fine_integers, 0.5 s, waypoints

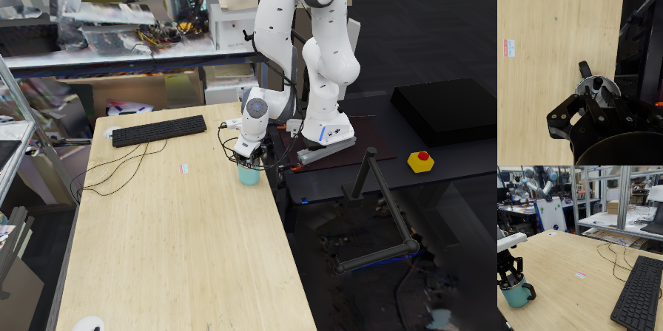R 318 98 95, 2 -28 -96, -100 -9 0, 31. Camera 504 1049 1050, -13 -69 -71, -98 19 0
31844,9825,9486,21597,-19783,3079,3094

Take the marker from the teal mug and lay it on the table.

31749,9854,9485,21650,-19734,3089,7
